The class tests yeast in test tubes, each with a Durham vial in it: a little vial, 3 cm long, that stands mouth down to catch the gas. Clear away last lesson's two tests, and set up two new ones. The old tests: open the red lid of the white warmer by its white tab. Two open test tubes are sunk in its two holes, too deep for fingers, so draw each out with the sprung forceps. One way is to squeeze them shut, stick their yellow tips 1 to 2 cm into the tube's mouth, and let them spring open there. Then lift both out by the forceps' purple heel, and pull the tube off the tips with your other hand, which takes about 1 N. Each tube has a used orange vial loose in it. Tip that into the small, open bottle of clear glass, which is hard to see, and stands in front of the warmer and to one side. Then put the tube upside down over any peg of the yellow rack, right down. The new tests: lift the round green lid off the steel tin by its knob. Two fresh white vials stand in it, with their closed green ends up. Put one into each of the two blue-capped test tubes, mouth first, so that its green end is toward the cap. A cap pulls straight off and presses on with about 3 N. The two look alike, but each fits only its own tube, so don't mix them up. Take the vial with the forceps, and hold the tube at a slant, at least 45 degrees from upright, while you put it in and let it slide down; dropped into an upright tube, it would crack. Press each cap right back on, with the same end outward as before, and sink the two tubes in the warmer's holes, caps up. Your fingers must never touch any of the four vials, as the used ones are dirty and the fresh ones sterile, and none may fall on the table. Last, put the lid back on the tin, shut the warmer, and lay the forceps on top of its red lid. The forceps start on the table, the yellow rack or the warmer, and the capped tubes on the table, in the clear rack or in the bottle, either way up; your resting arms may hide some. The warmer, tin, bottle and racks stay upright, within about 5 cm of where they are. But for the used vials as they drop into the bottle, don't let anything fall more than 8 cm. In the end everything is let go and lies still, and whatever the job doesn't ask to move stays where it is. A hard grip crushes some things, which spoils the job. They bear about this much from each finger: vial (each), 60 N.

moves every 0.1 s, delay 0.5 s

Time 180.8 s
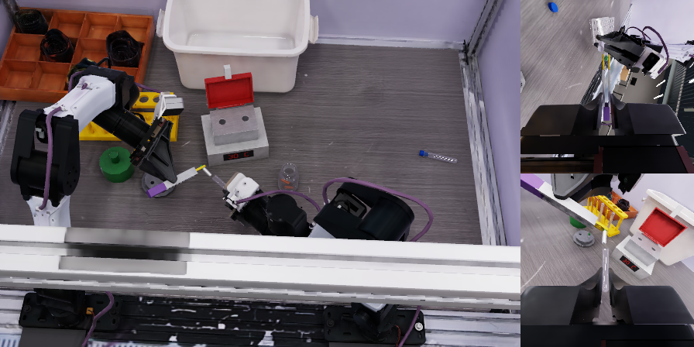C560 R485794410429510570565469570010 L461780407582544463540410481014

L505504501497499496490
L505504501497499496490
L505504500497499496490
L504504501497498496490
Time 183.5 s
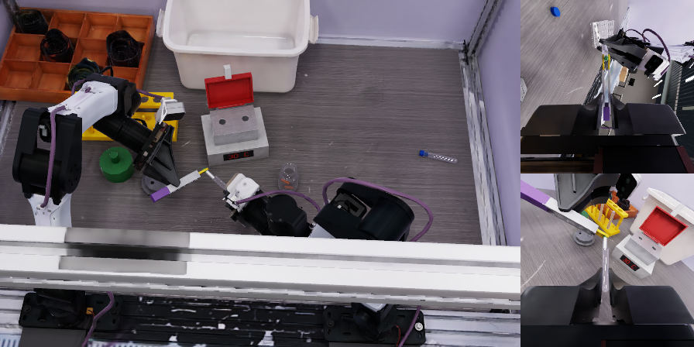C560 R485795410429511570564469570010 L462784407584541464537409482014

R499497501
R499496501
R499495501
R498495501
R498495500
R498496500
R498496500
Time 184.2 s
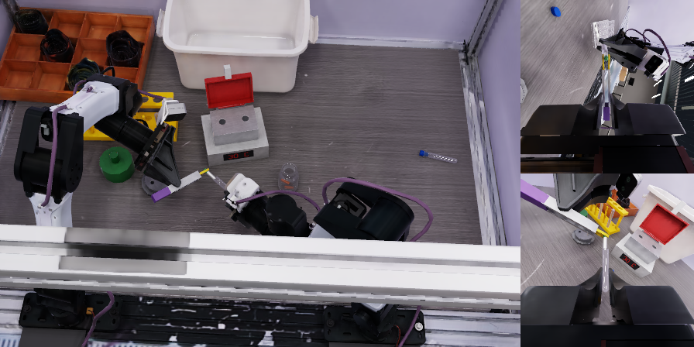C560 R485796410430512570565469570010 L463785407584541463537409483014

R498496500
R498496500 L498500500
R498496500 L497499501500499500490
R498496500 L495499502
R499496500 L494498503501497500490
R499497500 L493498504501497500490
R499497500 L493498504501497500490
R499497500 L494498503
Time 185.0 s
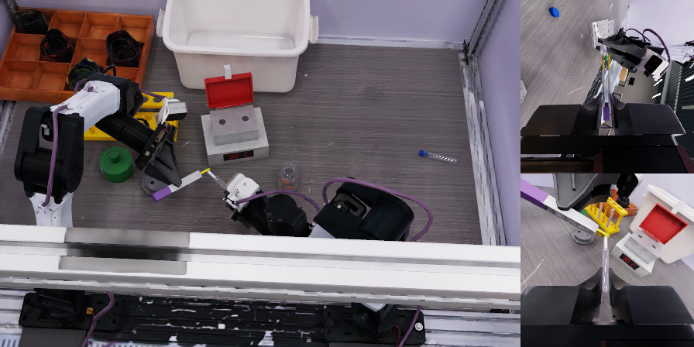C560 R486796410430512571565469569010 L463784407584541463537409482014

R499497501 L496498502
R500498501 L496499502502499500490
R500498501 L496499502
R500498501 L496499502
R500498501 L496499502
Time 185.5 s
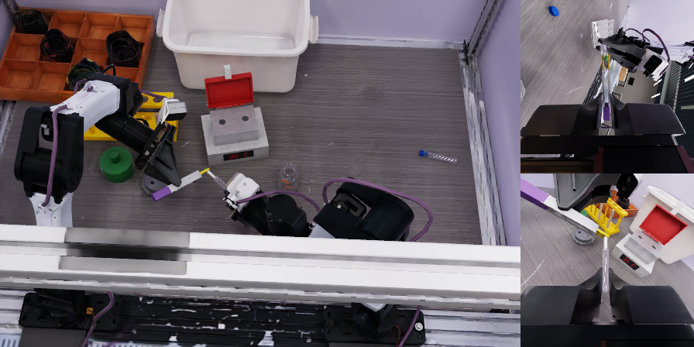C560 R485795410430512570565469570010 L463784407584540463537409483014

R500498501 L496499502
R499498501 L496499502
R499498500 L497499502
L497499502
L497499501
L498499501
R501503500
R502503500
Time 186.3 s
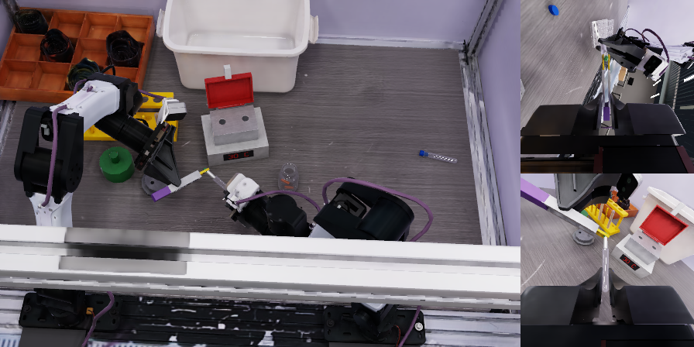C560 R485795410430511570565469570010 L463784407584540463537409484014

R502504500
R502504500
R502504500
R502504500
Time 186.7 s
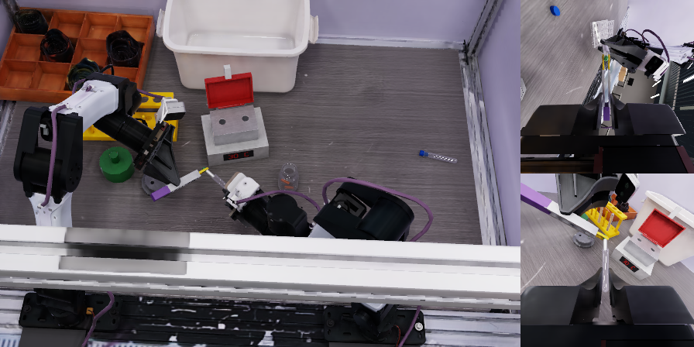C560 R485794410429509570565469570010 L462784407584541463537409484014

R502504500
R501504499
R501504499
R501504499
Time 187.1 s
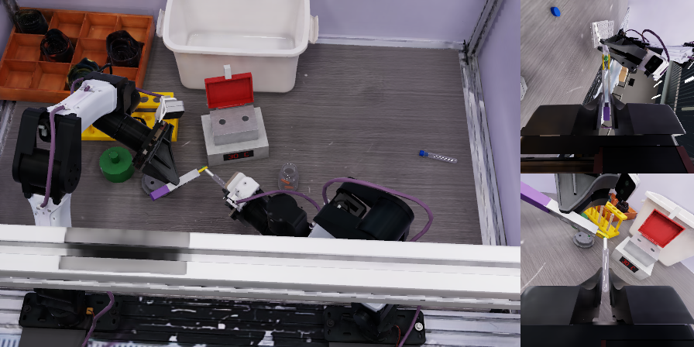C560 R485794410429509570565469570010 L462783408584541464537409483014

R502503500
R501502500
R501502500
hold
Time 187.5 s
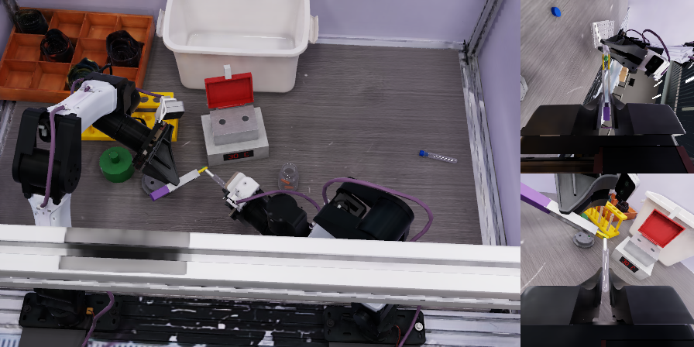C560 R485794410429509570565469570010 L462783408584541464537409482014

hold
hold
hold
hold
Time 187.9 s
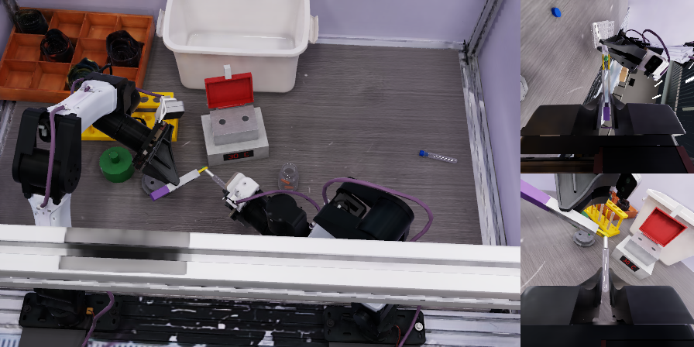C560 R485795410429511570565469570010 L462784408584541464537409482014

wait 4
L500501500
hold
L501502500
L501502500499500500490
L502502500
L502502499
L503503499498501500490
L504503498
L504503499
L505503498
L504503499
L504503499
L504502499
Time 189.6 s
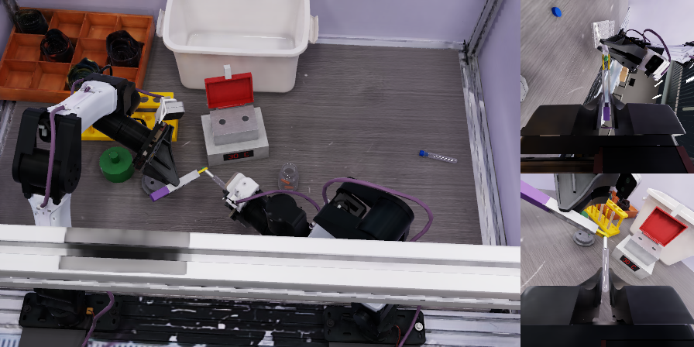C560 R485795410429511570564469570010 L462784407584541464537409482014

L504503499
L504502499
L503502499
L502502500
L502502500
L502502500
hold
L500498502
L499498502
L499498502
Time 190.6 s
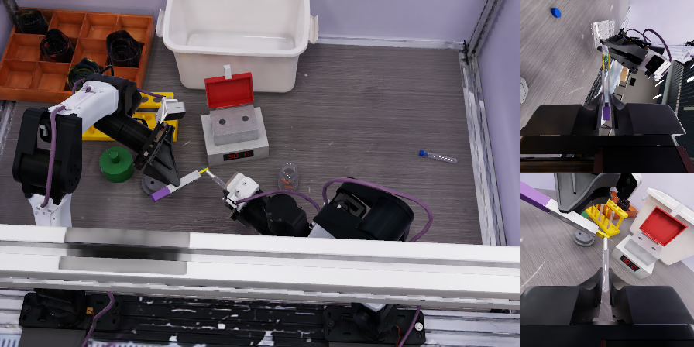C560 R485795410429511570565469570010 L463784407584541464537409482014

hold
hold
hold
hold
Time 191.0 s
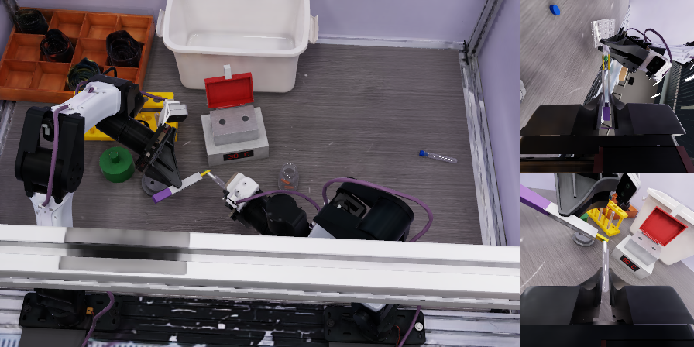C560 R485795410429511570565469570010 L463785407583541463537409483014

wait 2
L501499500500501500490
hold
L503501499
L505502497499503500490
L506503496499503500490
L507504496499504500490
L506504495500504500490
L505503497500503500490
L503503497
L502502498
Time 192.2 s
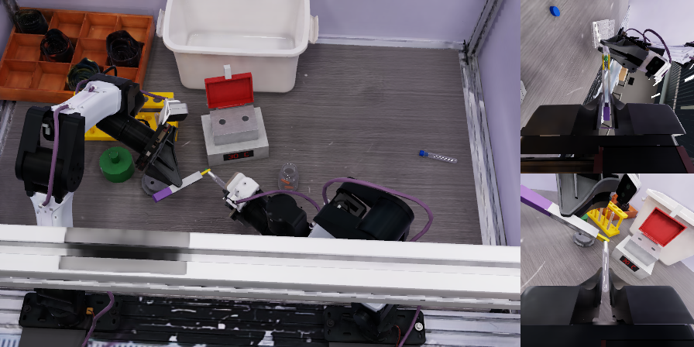C560 R485794410430510570565469570010 L464785407583541462537409483014

L502502498
L502502498
L502502498
L501502499
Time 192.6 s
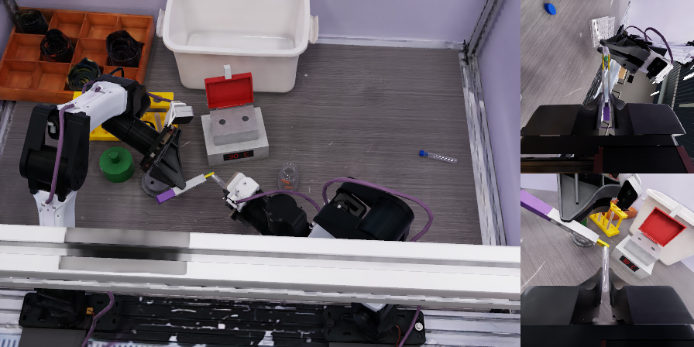C560 R485794410430510570565469570010 L465786406582540460537408484014

hold
hold
hold
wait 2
L500501500501501500509
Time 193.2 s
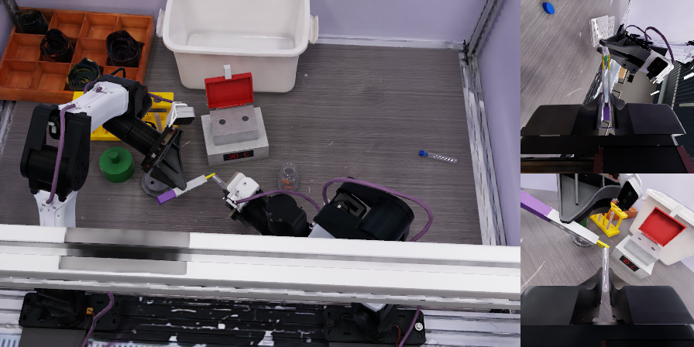C560 R485794410430510570565469570010 L466786406582540459537408484014

hold
hold
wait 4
L498499499
L496499499
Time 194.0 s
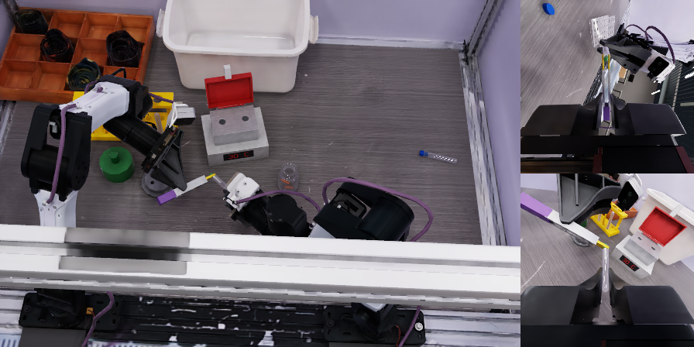C560 R485795410430511570565469570010 L466786406582540459536408483015

L492498496
L489497493
L486496491
L484495488498499502500
L483495487497499502500
L483494488498498502500
L483492489
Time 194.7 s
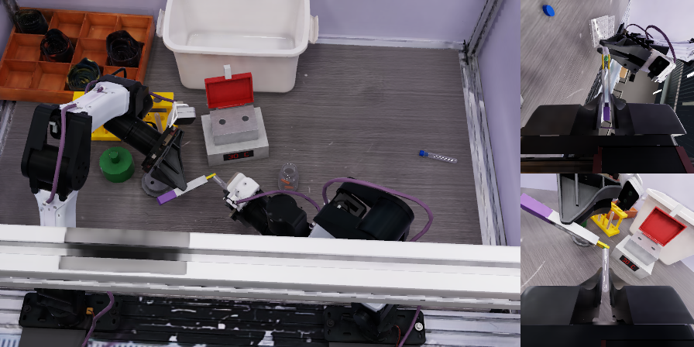C560 R485795410430511570565469570010 L466786406582540459535408481015

L483492489
L485492490
L486493491
L487494491
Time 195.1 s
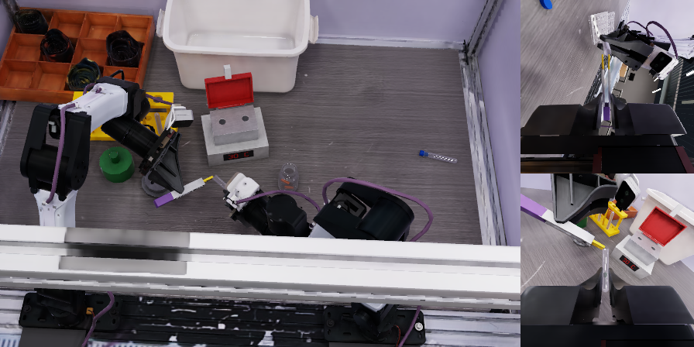C560 R485795410430511570565469570010 L464787405582539458535408482015

L488494491
L488494492
L489494492
L490495493
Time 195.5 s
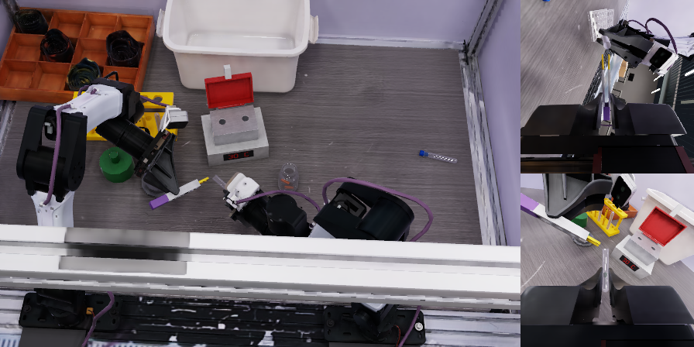C560 R485795410430511570565469570010 L462786403582539458534408482015

L490495493
L490495493
L492495495
L495497497
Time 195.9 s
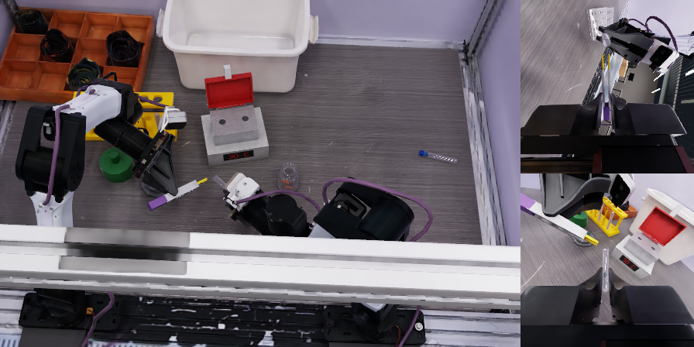C560 R485795410430511570565469570010 L461786403582538458534408482015

L498500498
L499502498
hold
hold
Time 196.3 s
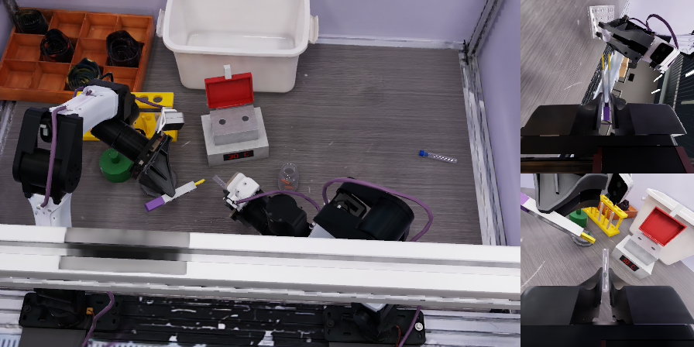C560 R485795410430511570565469570010 L460785402582539459535408482015

hold
hold
L500501501502502500490
L500503500505504500490
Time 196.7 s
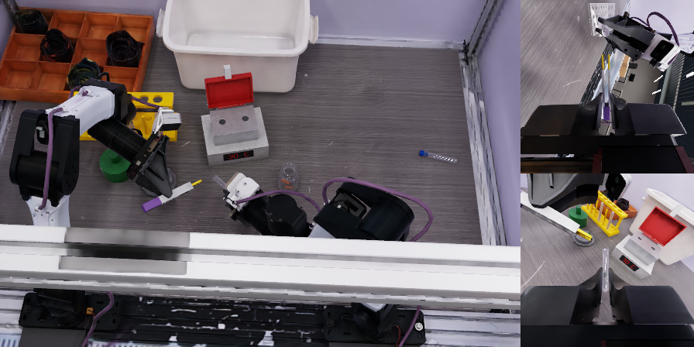C560 R485795410430511570565469570010 L459784401582540459536409483015

L499507501511508500486
L498510502517511499487
R499498497 L497512503522514499487
R499496494500501502490 L497513504526516498490
R500490488500504505490 L498513505528517498490
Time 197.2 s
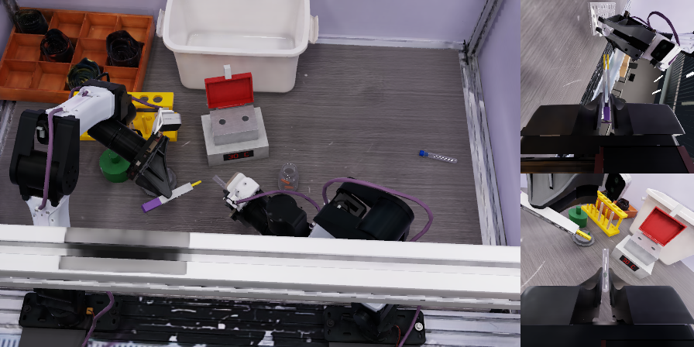C560 R485795410430511570565469570010 L459784401581541459536409482013

R501483481500506508490 L499513506528517498490
R503477476500508511490 L498515507528518498490
R507475476500510512490 L498517507528518498490
R510477479499513513490 L497518506528519499490
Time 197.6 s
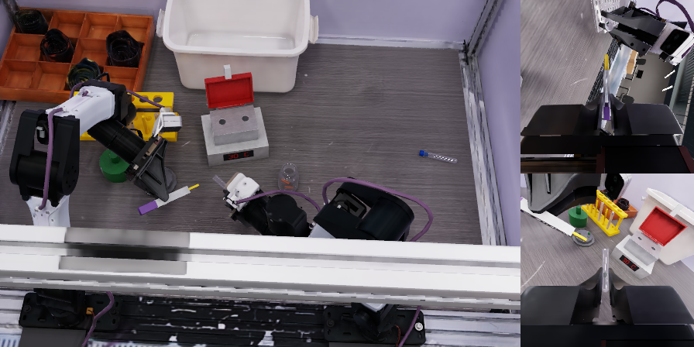C560 R485795410430511570565469570010 L457787400578545457535411470013

R512479480498514513490 L497518506528519499490
R513480481498514512490 L497517507528519499490
R514480482498514512490 L497518508528519498490
R515481482498514512490 L498518509528520498490
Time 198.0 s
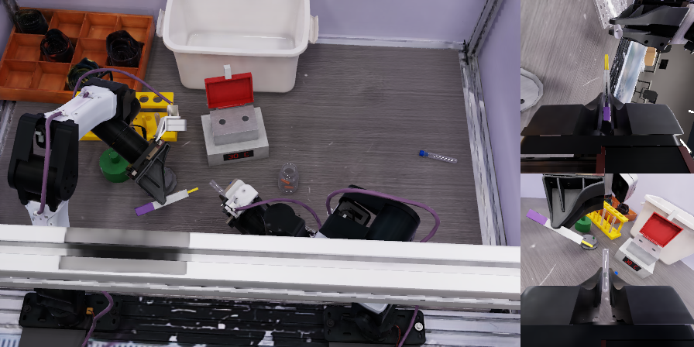C560 R483790404430506572568472568010 L455790401572554457528421446013

R515485482498514511490 L498518509528520499490
R515490485498512508490 L499518510529520499490
R514492490498511507490 L499517511529520499490
R513495496498508505490 L499517513528520499490
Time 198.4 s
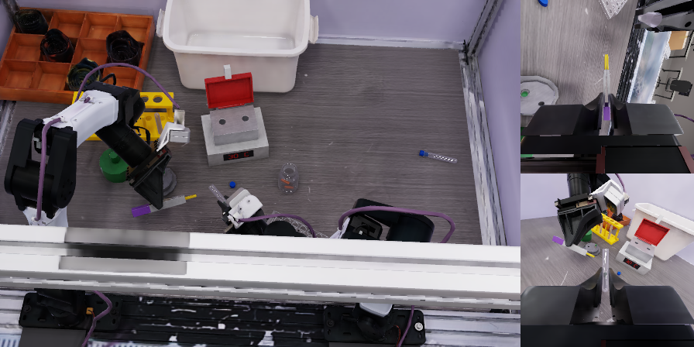C560 R483783397436498577576480562010 L453794400565564459517435426013

R510497499499506504490 L499517515528520499490
R507499499499504503490 L499518514528520500490
R505501498499502502490 L499517514528520500490
R503501497 L501516515527519500490
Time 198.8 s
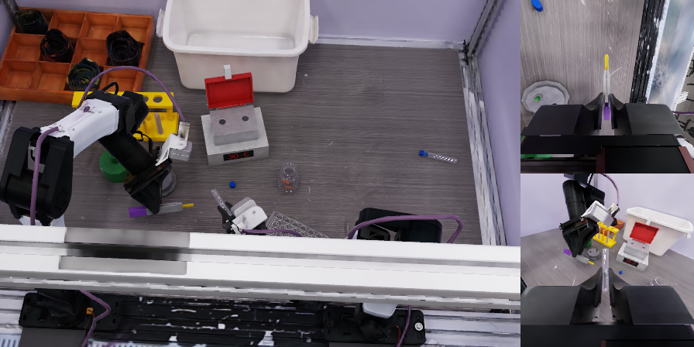C560 R484777391444493582582487555010 L451799400558572463502453412013

R502501497 L502515516525518500490
R502501497 L503516516520514500490
R502501498 L504516515515510499490
R502501499 L505513514511506499490
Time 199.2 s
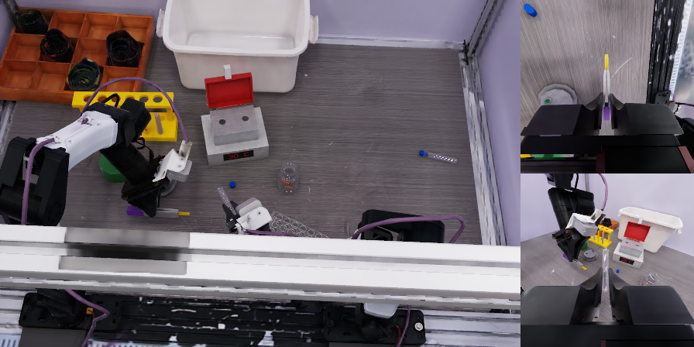C560 R487776391449492586586490550010 L449804400552580470486473405013

L507511513509504499490
L507510511507503499490
L507511510505502499490
L507511508504502499490
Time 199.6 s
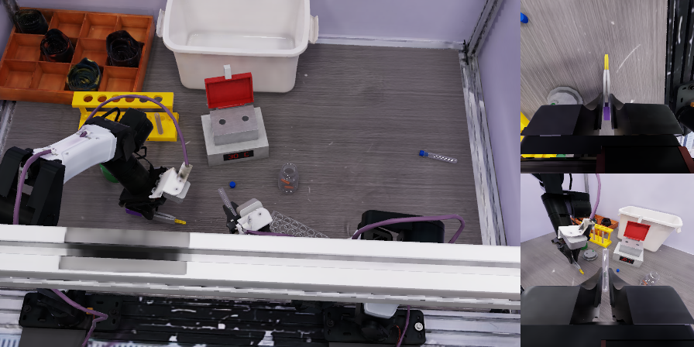C560 R487776391450493586586491550010 L447808400547585476471489405013

L507512508504502499490
L506513506503502499490
L506512506
L506510506
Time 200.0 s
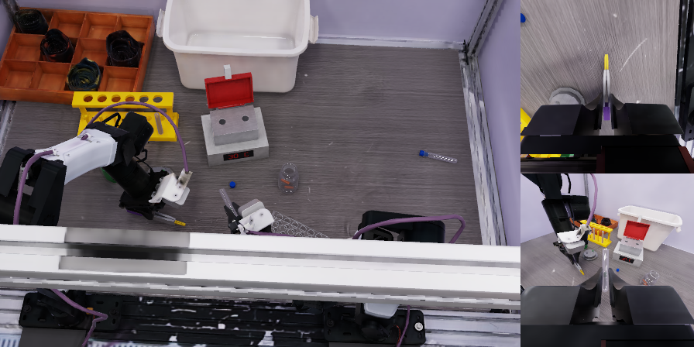C560 R488776390450492586586492550010 L447811402546586479468494405013

L506509505
L505508505
L505508504
L504507504
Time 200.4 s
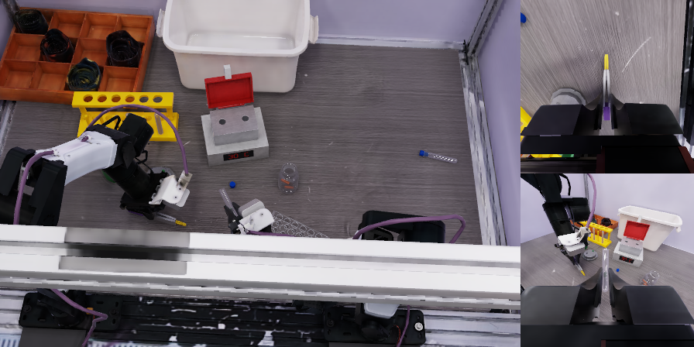C560 R488776390450492586586492550010 L447812402547586481468497405013

L503504503
L502501502
hold
hold
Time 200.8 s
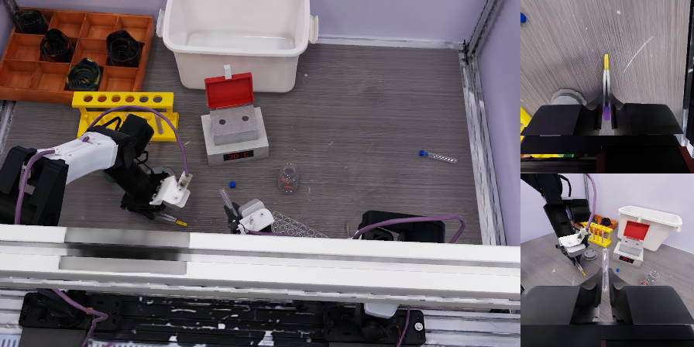C560 R488776390450492586586492550010 L448813403547586481467497406013

hold
hold
L500499499499499501527
L500499500499499501528
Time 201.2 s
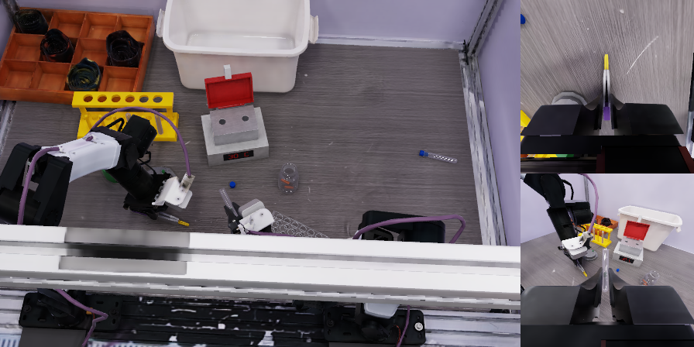C560 R488776390450492586586492550010 L448815404547586481466498406013

L500499500499499500524
hold
hold
hold
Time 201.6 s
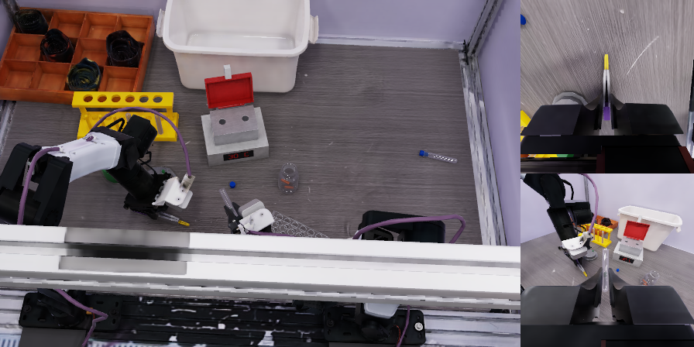C560 R488776390450492586586492550010 L449815404547586482466498406014

hold
L499495502
L497491502
L498481505500498500500
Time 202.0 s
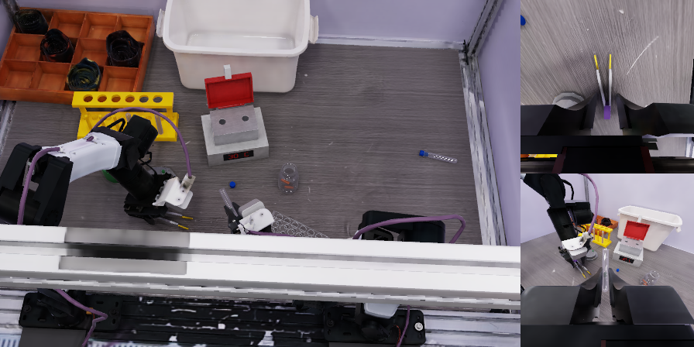C560 R488776390450492586586492550010 L449815404547586481466498406039

L499472509501496499500
L516468518502490496490
L532468523503484494490
L554470530502477489493
L570472535501473485500
L576477540499472482500
L577482542497472480500
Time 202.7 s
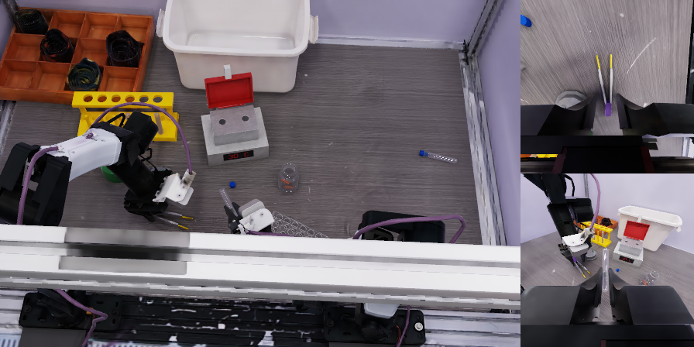C560 R488776390450492586586492550010 L449812405547586481467498406038

L564491534496478482500
L553496526498484484500
L537497518500490487500
L527496514502494490500
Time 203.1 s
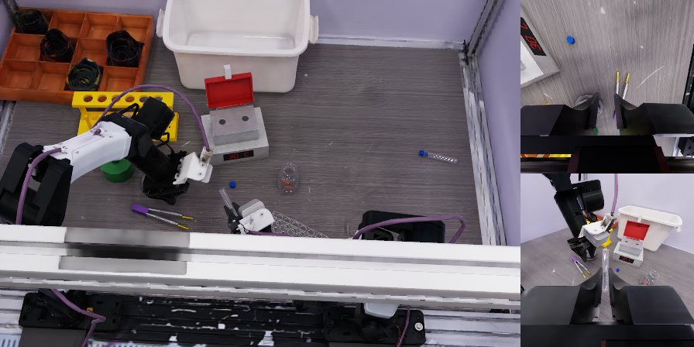C560 R488776390450492586586492550010 L462805412553584492484501401030

L520493511503497491500
L515492509503499493500
L511493507502500494500
L510494505502500495500
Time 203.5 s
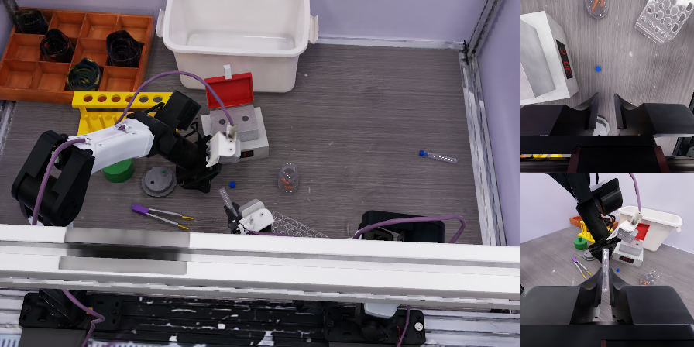C560 R488776390450492586586492550010 L477807419562578500504497400030

L510493505502501495500
L509493505502501495500
L509493504502501495500
L507494503501501496500
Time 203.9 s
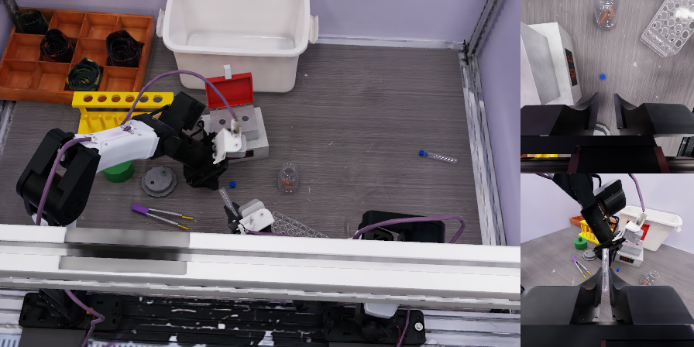C560 R488776390450492586586492550010 L481807422565576503509497400030

L505496502
L502497501
L501498501
hold
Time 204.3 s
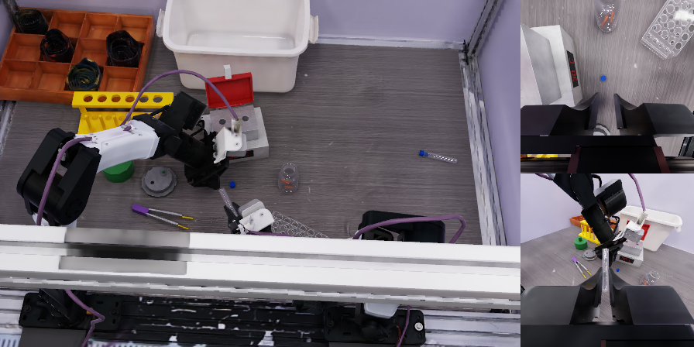C560 R488776390450492586586492550010 L482807422566575504509498400030

hold
hold
hold
hold
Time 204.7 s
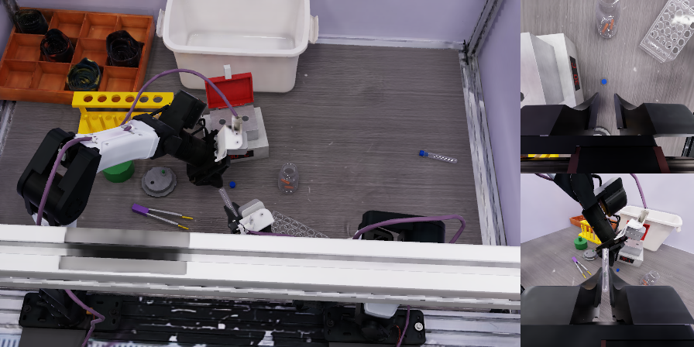C560 R488776390450492586586492550010 L483806423568573504508498400030

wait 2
L501504501
L503507502
L507513503
L511516504
L511513504
L511511505
L509508506503499499500
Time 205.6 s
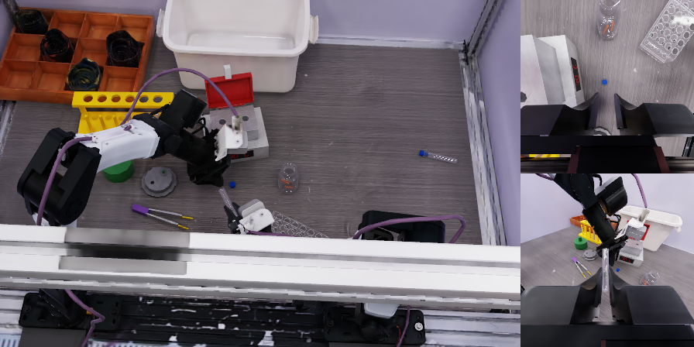C560 R488776390450492586586492550010 L484806423569573504508498400030

L509507506503499499500
L507508505503499500500
L506508505503498500500
L505508505503498501500
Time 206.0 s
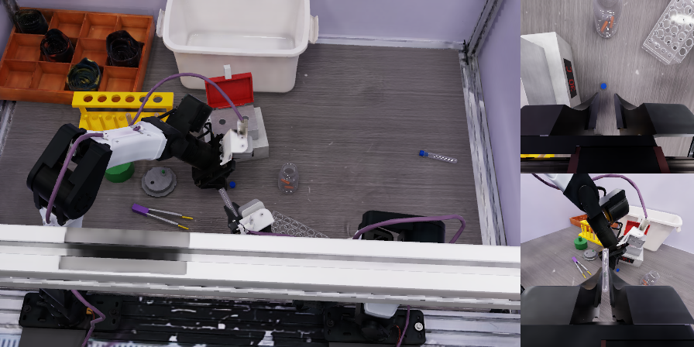C560 R488776390450492586586492550010 L486811423568573502507496400030

L504508505502498501500
L502508504502498501500
L501506505502498502500
L500503505503498501500
